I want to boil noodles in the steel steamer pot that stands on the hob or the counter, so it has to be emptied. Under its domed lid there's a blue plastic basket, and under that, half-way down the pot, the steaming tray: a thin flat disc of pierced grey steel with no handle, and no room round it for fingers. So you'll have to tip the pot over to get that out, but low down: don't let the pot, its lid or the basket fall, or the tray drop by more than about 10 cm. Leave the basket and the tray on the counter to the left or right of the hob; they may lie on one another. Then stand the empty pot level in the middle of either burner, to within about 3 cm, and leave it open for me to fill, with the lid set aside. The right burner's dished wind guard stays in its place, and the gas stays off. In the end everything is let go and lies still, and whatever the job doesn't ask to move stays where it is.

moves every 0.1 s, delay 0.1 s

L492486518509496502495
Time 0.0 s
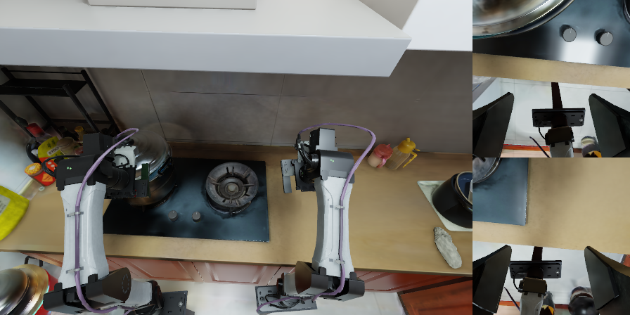C550 R558641344500588547600497505087 L422643337500589546600499504087

L483471536519493504495
L473453558529489507493
L464440571537486508495
L460439577538485508492
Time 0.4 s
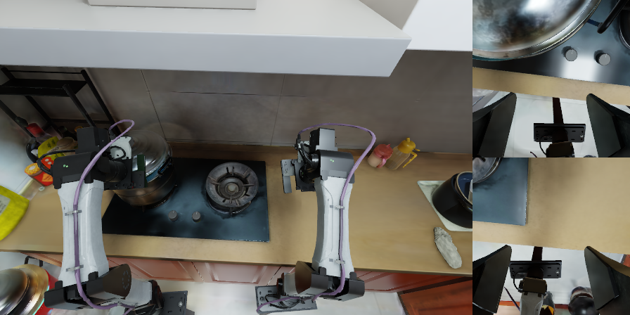C550 R558641344500588547600497505087 L416632352491575566599502511078

L459442578537485507495
L462453574533487506500
L464462568529488505500
L471472553523490504500
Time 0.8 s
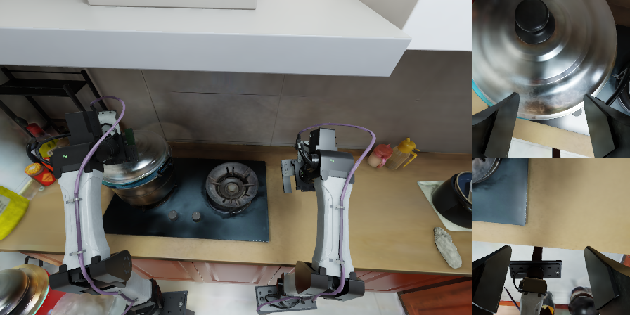C550 R558641344500588547600497505087 L408625371482557580598502520074

L476478542518492503500
L483481527513494502500
L487484517510495501500
L490485510508496501500
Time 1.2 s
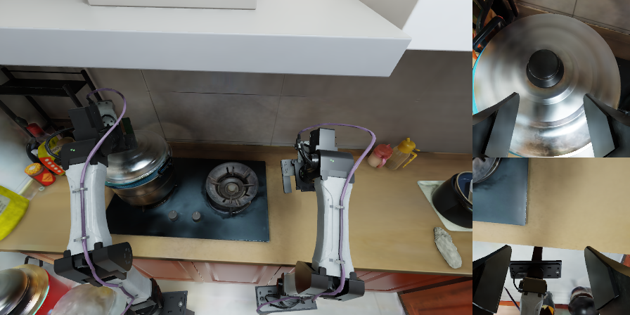C550 R558641344500588547600497505087 L404623380478549584597502525074

L491485507507496501500
L492486506506497501500
L492487505506497501500
L493488505505497501500
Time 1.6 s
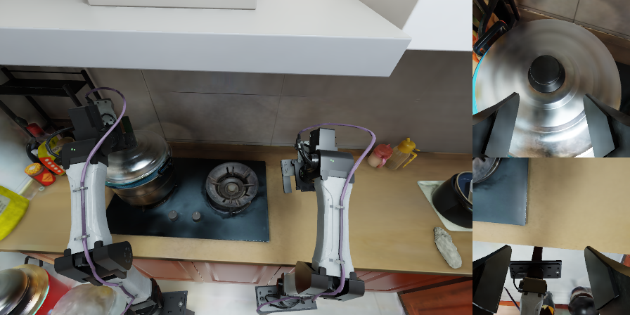C550 R558641344500588547600497505087 L403622381476546585596501526074

L496491503504498500500
L498494502
hold
hold
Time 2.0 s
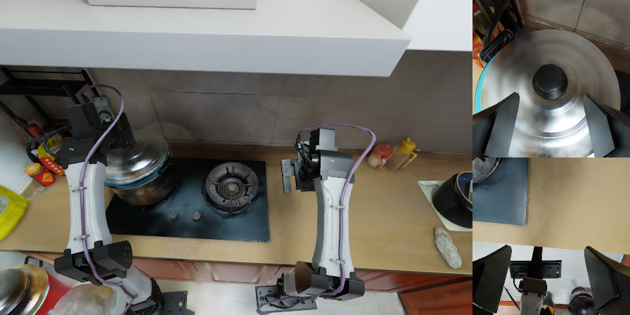C550 R558641344500588547600497505087 L402619382474543587596500528074

hold
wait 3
L496510509501500501500
L490518519502499501500
L489529526500500500500
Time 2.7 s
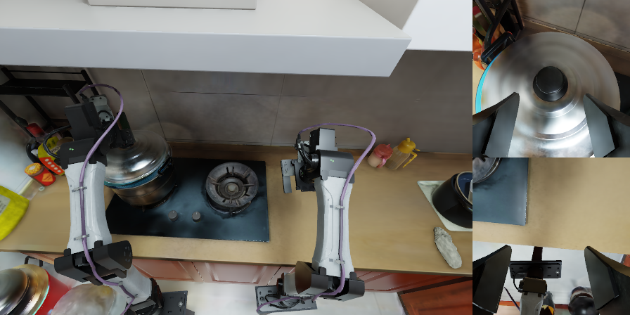C550 R558641344500588547600497505087 L400621385474541587596500529074

L489535527497500500500
L493527520
L497518510
L500509503
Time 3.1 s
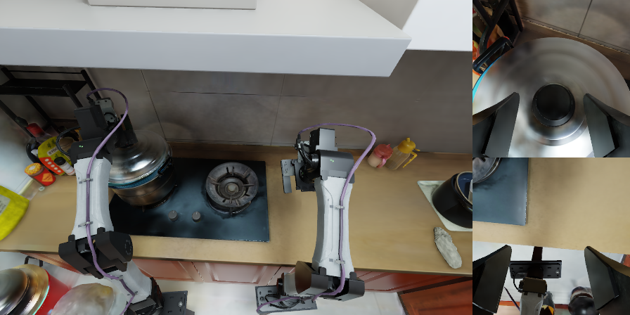C550 R558641344500588547600497505087 L398627391474543586596500529074

L501506500
L501507499499500500460
L501508499498500500460
L501506498499500500460
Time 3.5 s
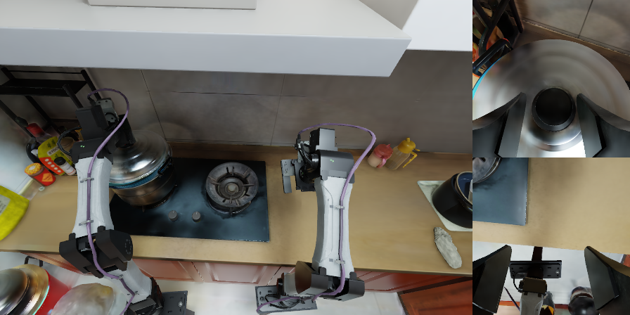C550 R558641344500588547600497505087 L398628392474542587596500529041

L501504497498500500460
L501504496498500500460
L502504495498500500460
L501504495
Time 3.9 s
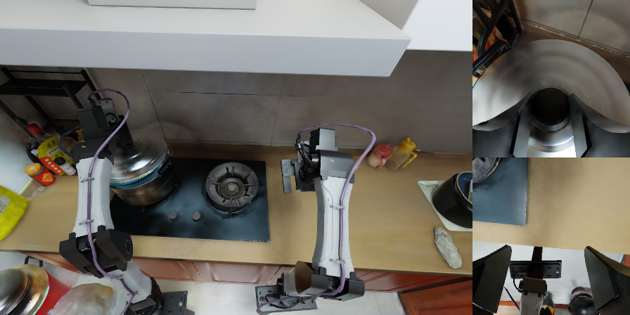C550 R558641344500588547600497505087 L398628392474541587596500529041

L501504496
L501504496
L501504496
L501503496
L501504496
L501503496
L501503496
L501503496
L501503496
L501502497
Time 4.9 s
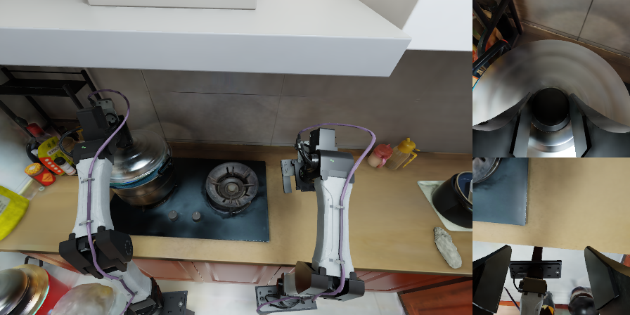C550 R558641344500588547600497505087 L398628392473541587596500529041

L501502498
L501502499
hold
hold
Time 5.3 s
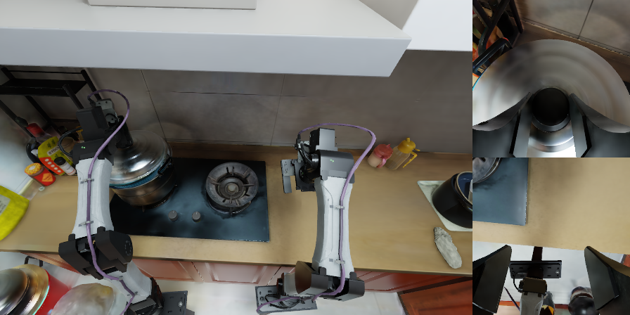C550 R558641344500588547600497505087 L398628391473542587596500530041

L501474498504501502490
L502445495510502503490
L497425483513502504490
L491408480519501506490
L477407469522499508490
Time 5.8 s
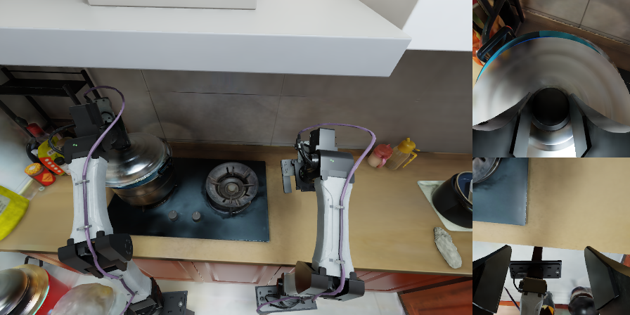C550 R558641344500588547600497505087 L398620382472547584595501531041

L471413461522499508490
L465430454520499508490
L465432447519499509490
L465429445522499513490
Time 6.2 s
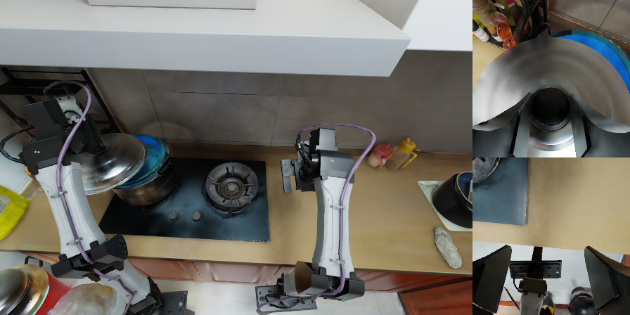C550 R558641344500588547600497505087 L383612365464547581591501540041

L465430447522499516490
L460437451522499518490
L455444457520498520490
L450456462519497521490
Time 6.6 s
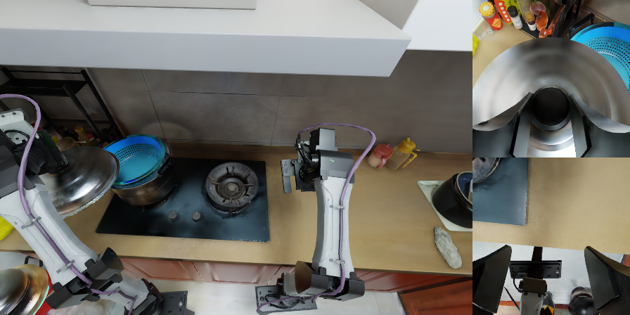C550 R558641344500588547600497505087 L368609342453545576585501553041

L446460467518496524490
L450466475518497526490
L454467481518497528490
L461469492518498530490
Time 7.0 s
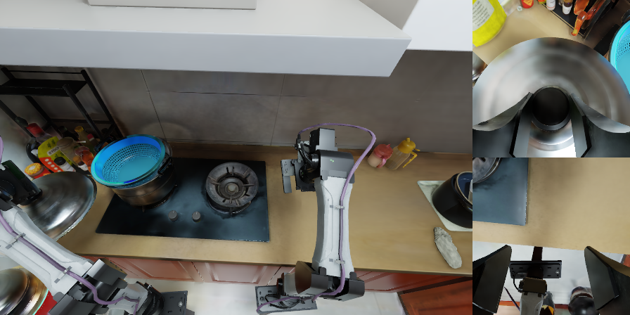C550 R558641344500588547600497505087 L352625324442549566575500566041

L465469500519498531490
L468470508519498532490
L469470512519496533490
L470474516520494532490
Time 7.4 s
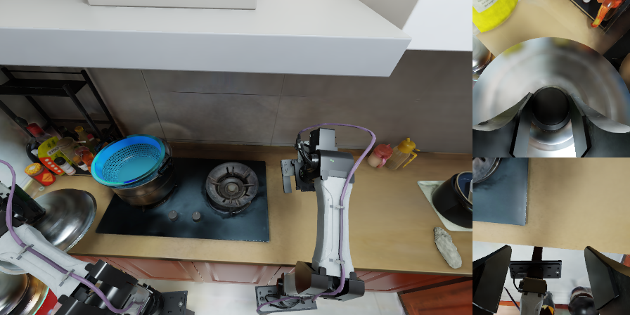C550 R558641344500588547600497505087 L348641322439548563573501569041

L471476519521492531490
L476481527522491530490
L479483534523491529490
L485484540524492527490
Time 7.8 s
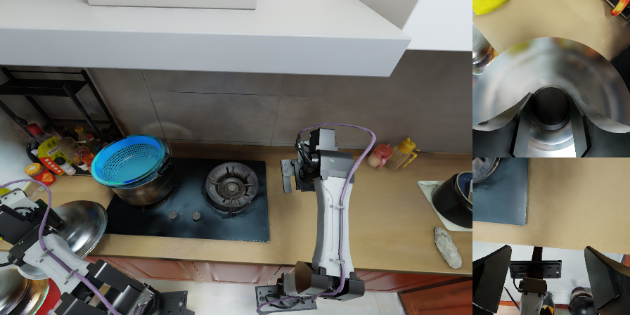C550 R558641344500588547600497505087 L349665324434549557567503574041

L486483543524493525490
L488475547526496523490
L488472551527499521490
L482470541526499518490
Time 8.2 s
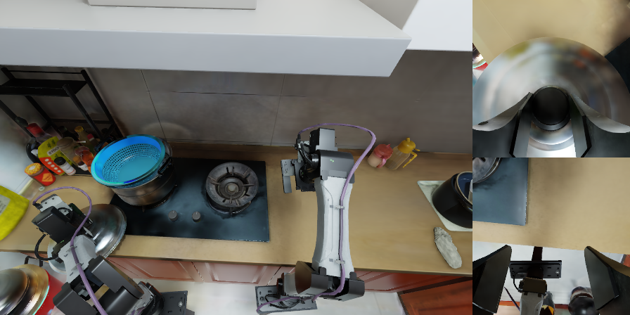C550 R558641344500588547600497505087 L355683332433548557565502576041

L477470531526499515490
L477477521521498511490
L479486516517498507490
L487499511511499503490
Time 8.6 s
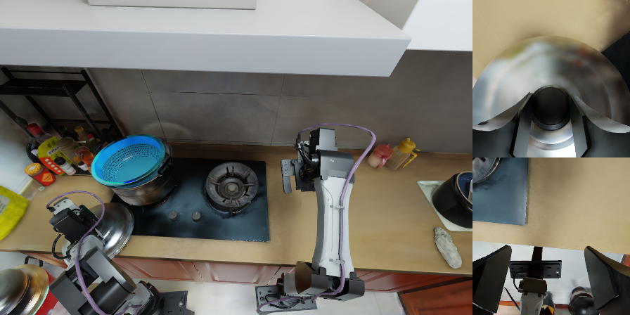C550 R558641344500588547600497505087 L356691334433547558564498577041

L495511507507499499490
L495507508507500500490
L495506508507500499490
L496507508506500498490
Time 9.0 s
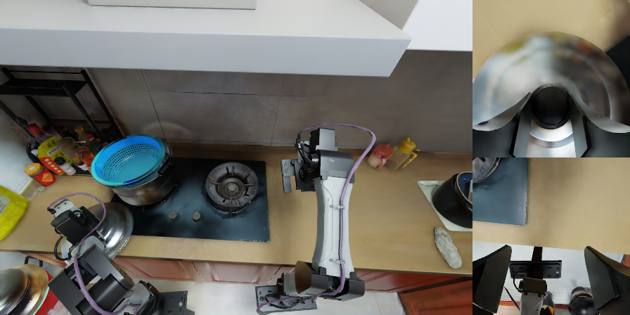C550 R558641344500588547600497505087 L355692334432546558564497577041

L496507508506500498490
L496507508506500498490
L496507508506500498490
L496507508506500498490
L496507508506500498490
L490491511509500503490
L485474514512500508490
L486478511510499507527
L487483508508498505527
L492474508507499504522
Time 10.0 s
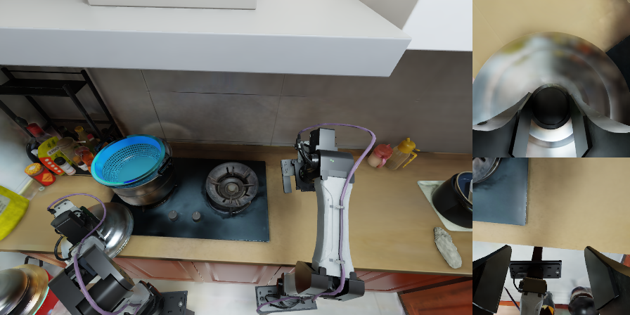C550 R558641344500588547600497505087 L355692334432545558564497577066

L498466509507499502500
L501448513508500500500
L501429520512500499500
L502416525514500497494
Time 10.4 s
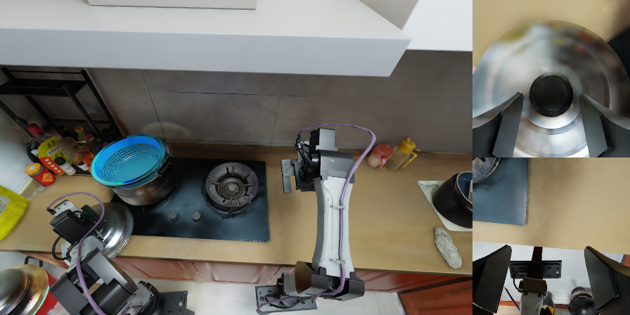C550 R558641344500588547600497505087 L358684333434550556563495577064

L507418525514501494494
L513423524513501490494
L517426524512500488500
L525430527511501486500
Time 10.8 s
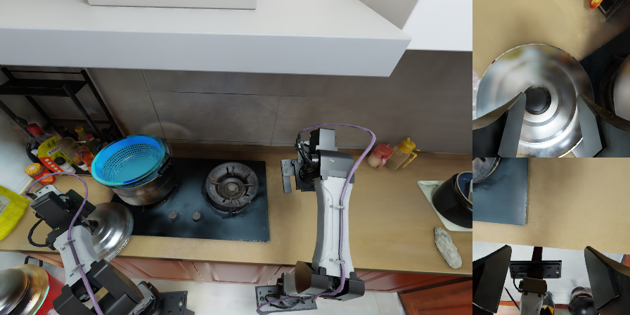C550 R558641344500588547600497505087 L360665337437552558561488578058

L530434528509501484500
L533447531507502484500
L532460534504502484500
L528475535503503487500
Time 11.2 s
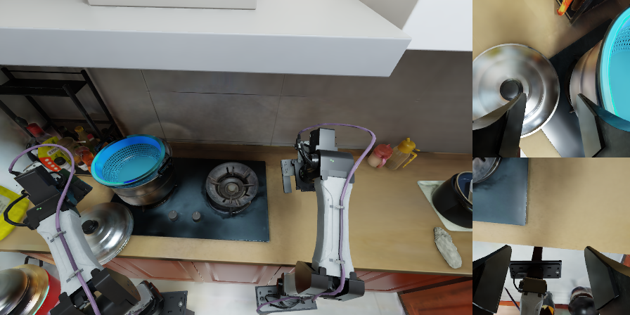C550 R558641344500588547600497505087 L371646344447557562562477575058

L522479535504503491500
L510484526505500495500
L500484520507498498500
L493484516508497500500
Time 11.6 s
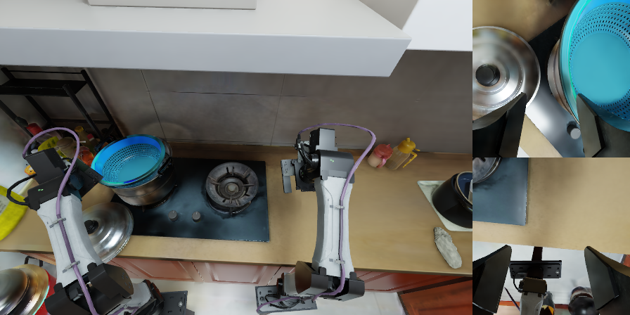C550 R558641344500588547600497505087 L379644348455565561563475573058

L491483517509498501500
L490481519510498502500
L489480520511498503500
L490482518510499503500
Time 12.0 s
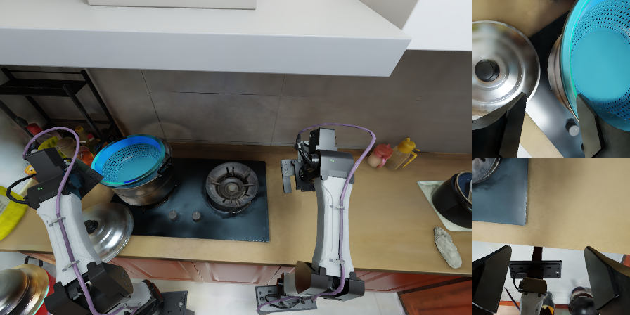C550 R558641344500588547600497505087 L379644349455566560561474575058

L492485516509500503500
L493486514508500504500
L495488510506500503500
L497492507504501503500
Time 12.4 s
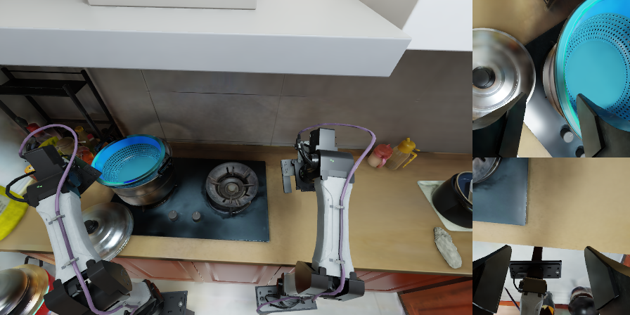C550 R558641344500588547600497505087 L377642352453562563561471574058

L498495504503501502500
L500498502
hold
L502502499
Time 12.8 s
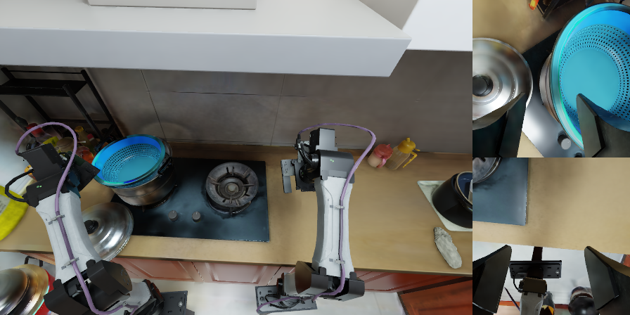C550 R558641344500588547600497505087 L376640353451559565561470573058

L502503499
L502503499
L502503499
L502503499
L502503498
L502503498
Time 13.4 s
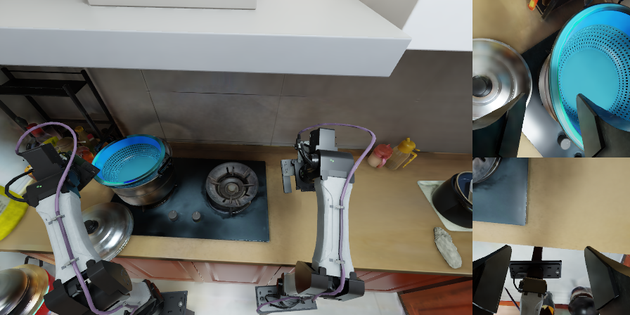C550 R558641344500588547600497505087 L376640353452559565562470573058

L501503498
L501501498
hold
hold
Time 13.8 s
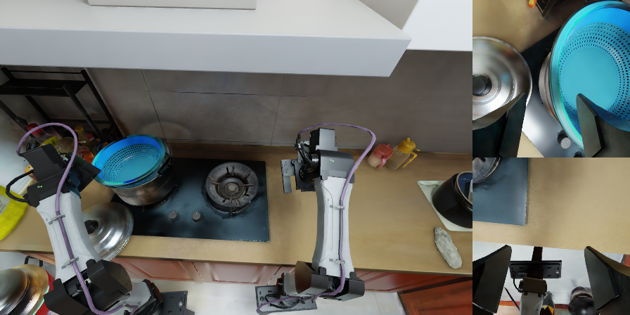C550 R558641344500588547600497505087 L377641353452559565562470573058

hold
L496510508501500501500
L492520518503500503500
L488530522501500502500
L486530523500500501500
L485517519
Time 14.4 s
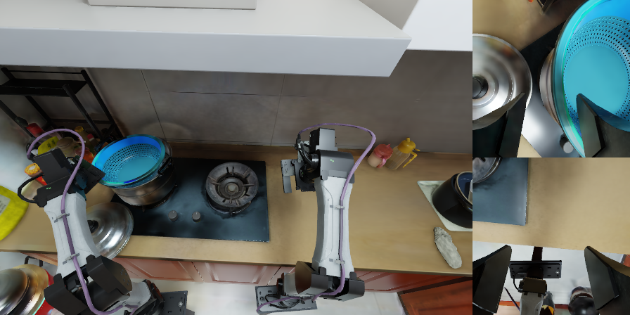C550 R558641344500588547600497505087 L376649356454560565562470572058

L488511513
L492506508
L494503506
L495504505500499501460
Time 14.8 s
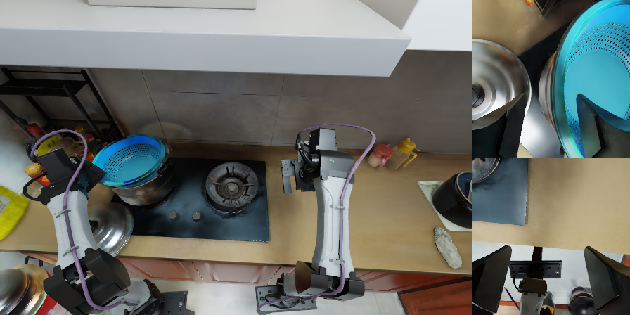C550 R558641344500588547600497505087 L374651359453560565562470572058

L495505504500498500460
L495506504499498500460
L495508500498498499479
L497509499497498499480
